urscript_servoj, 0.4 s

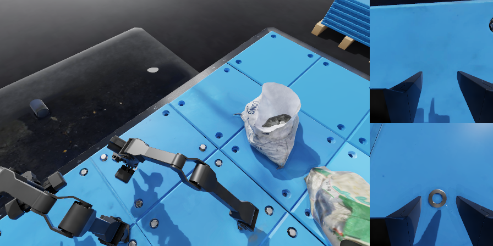R joints 59 135 116 -52 0 0, 276 208 40, 17 27 -95, 86 -51 1, 45. L joints 62 89 73 -68 0 26, 137 508 126, 5 10 -99, 59 -81 -6, 44. Camera -101 -13 944, 54 -4 -84, -10 -99 -2
servoj([1.0287, 2.3642, 2.0275, -0.9109, 0.0025, -0.0044]) # right
rq_move(121) # right
servoj([1.0765, 1.5473, 1.2731, -1.1843, -0.0039, 0.4501]) # left
rq_move(125) # left

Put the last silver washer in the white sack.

servoj([1.0291, 2.3851, 1.9667, -0.8312, 0.0035, -0.0053]) # right
rq_move(120) # right
